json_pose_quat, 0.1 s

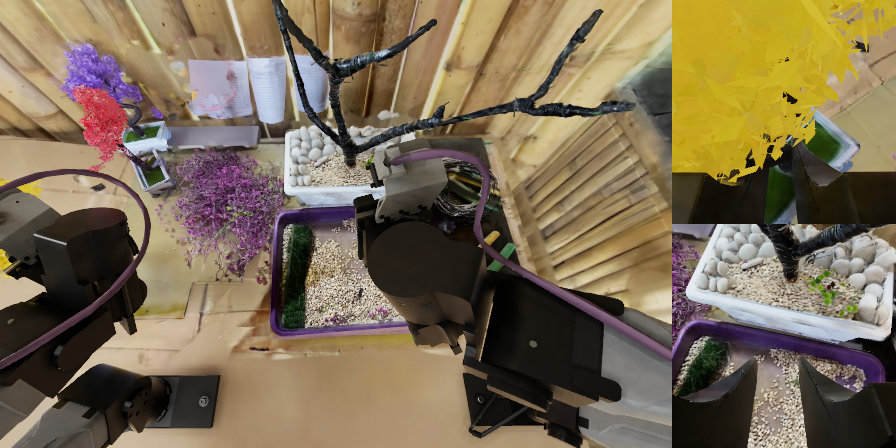R 250 -43 192, 91 25 -32, 27 -96 1, 30. L 208 418 138, 47 86 -21, 85 -50 -16, 15. Camera 66 6 547, 42 0 -91, -1 -100 -1
{"right": {"position": [0.250, -0.043, 0.192], "rotation": [0.075, -0.804, -0.111, -0.579], "gripper": 0.030}, "left": {"position": [0.208, 0.418, 0.138], "rotation": [0.363, -0.698, -0.341, -0.514], "gripper": 0.015}}

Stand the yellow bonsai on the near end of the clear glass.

{"right": {"gripper": 0.031}, "left": {"position": [0.203, 0.420, 0.132], "rotation": [0.368, -0.682, -0.354, -0.524], "gripper": 0.000}}
